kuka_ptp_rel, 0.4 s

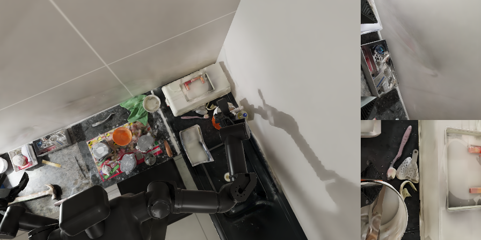R joints 60 -60 -54 -96 -47 49 33, 247 -658 173, 37 2 -93, 2 -100 -1, 7. L joints 4 7 48 -130 -31 48 -90, 375 452 292, 77 -27 -58, -34 -94 -1, 103. Camera 134 -370 1490, 13 -5 -99, -39 -92 0

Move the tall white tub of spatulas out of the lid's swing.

R: PTP_REL {A1 5.34, A2 10.15, A3 -3.94, A4 -13.25, A5 0.44, A6 2.29, A7 -2.98}
R: GRIP(0.0)
